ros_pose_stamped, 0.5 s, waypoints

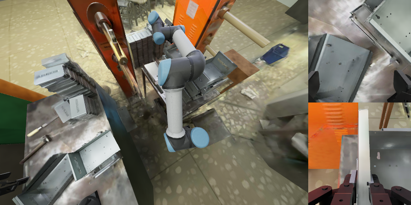R 782 -767 241, -5 -66 -75, -100 7 1, 10. L 328 410 326, 0 -2 -100, -66 -75 1, 85. Camera 151 -182 792, 31 -20 -93, -53 -85 0
right_pose: {position: {x: 0.7822, y: -0.7669, z: 0.2411}, orientation: {x: 0.642, y: -0.682, z: 0.235, w: 0.260}}
right_gripper: {position: 0.0098}
left_pose: {position: {x: 0.3279, y: 0.4102, z: 0.3257}, orientation: {x: 0.935, y: -0.355, z: 0.005, w: 0.007}}
left_gripper: {position: 0.0849}

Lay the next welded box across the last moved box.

right_pose: {position: {x: 0.7822, y: -0.7669, z: 0.2262}, orientation: {x: 0.642, y: -0.681, z: 0.235, w: 0.261}}
right_gripper: {position: 0.0000}
left_pose: {position: {x: 0.3279, y: 0.4102, z: 0.3256}, orientation: {x: 0.935, y: -0.355, z: 0.005, w: 0.007}}
left_gripper: {position: 0.0850}
